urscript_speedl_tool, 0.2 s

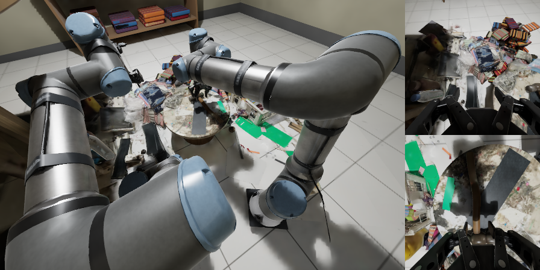R -24 529 633, 0 100 0, -87 0 -50, 56. L -352 387 543, -20 88 44, 92 1 39, 88. Camera 578, -3 82 57, 100 4 0

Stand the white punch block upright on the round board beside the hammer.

speedl(in_tool([0.175, -0.104, -0.098, -0.02, 0.00, -0.05]), a=5) # right
rq_move(92) # right
speedl(in_tool([0.000, 0.000, 0.000, 0.00, 0.00, 0.00]), a=5) # left
rq_move(0) # left
